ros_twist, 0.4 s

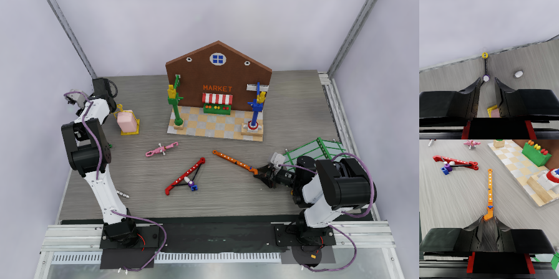R 231 -165 19, 48 83 -28, 87 -49 2, 24. L 456 507 71, 20 76 -62, 97 -24 1, 32. Camera -162 7 966, 50 1 -87, -1 -100 -2

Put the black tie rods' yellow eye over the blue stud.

right_twist: {linear: {x: 0.000, y: 0.000, z: 0.000}, angular: {x: 0.00, y: 0.00, z: 0.00}}
right_gripper: {position: 0.000}
left_twist: {linear: {x: 0.003, y: 0.009, z: -0.014}, angular: {x: 0.00, y: -0.01, z: 0.00}}
left_gripper: {position: 0.033}
